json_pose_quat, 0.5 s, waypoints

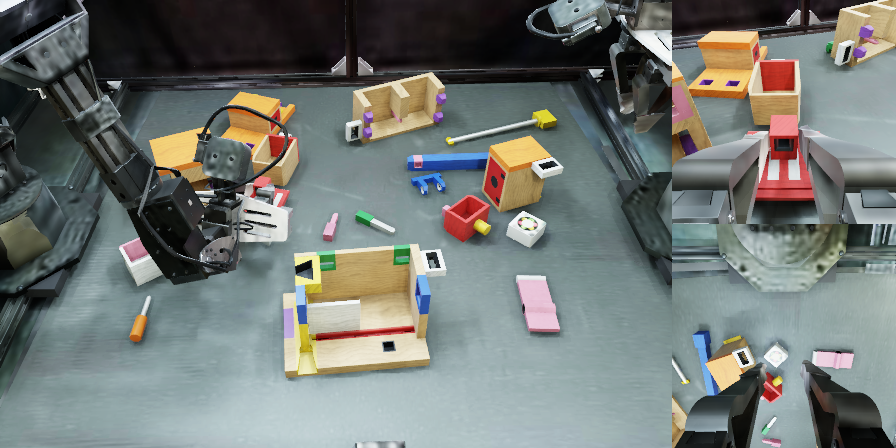R -3 -311 209, 1 1 -100, -100 0 -1, 29. L 74 138 42, 94 -23 -27, -25 -97 -3, 20. Camera -562 8 586, 72 3 -70, 1 -100 -3
{"right": {"position": [-0.003, -0.311, 0.209], "rotation": [0.004, -0.706, 0.708, 0.000], "gripper": 0.029}, "left": {"position": [0.074, 0.138, 0.042], "rotation": [0.063, 0.789, -0.107, 0.602], "gripper": 0.020}}

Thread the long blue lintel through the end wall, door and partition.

{"right": {"rotation": [0.005, -0.706, 0.709, 0.000]}, "left": {"position": [0.026, 0.136, 0.081], "rotation": [0.042, 0.765, -0.285, 0.576], "gripper": 0.000}}
